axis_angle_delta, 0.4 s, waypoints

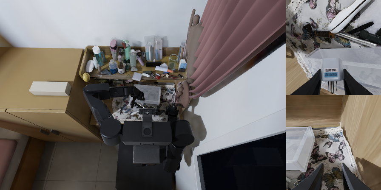R 317 -221 137, 92 -10 -37, -10 -99 0, 30. L 376 36 125, -8 -51 -86, 39 78 -50, 35. Camera -193 27 1303, 46 0 -89, 2 -100 1

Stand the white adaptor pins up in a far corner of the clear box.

right position: 0.0 0.0 0.0; rotation: -0.30 0.81 -0.50 0.1
left position: 6.1 -6.4 0.3; rotation: -0.18 -0.84 -0.50 26.6; gripper: 2.2
